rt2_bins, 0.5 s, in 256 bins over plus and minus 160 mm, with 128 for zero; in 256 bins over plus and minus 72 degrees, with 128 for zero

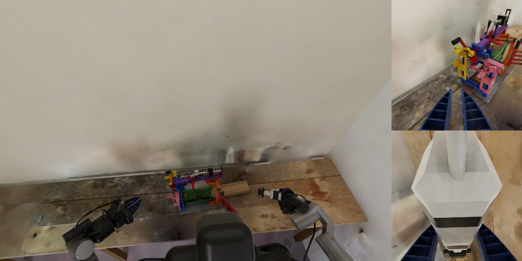R 340 -421 116, 61 -8 -79, -77 19 -61, 46. L 328 304 269, 67 -67 -32, -70 -71 0, 14. Camera -65 41 1203, 65 -4 -76, -9 -100 -3

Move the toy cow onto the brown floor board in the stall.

0 134 164 137 175 161 139 255 128 128 128 128 128 128 222
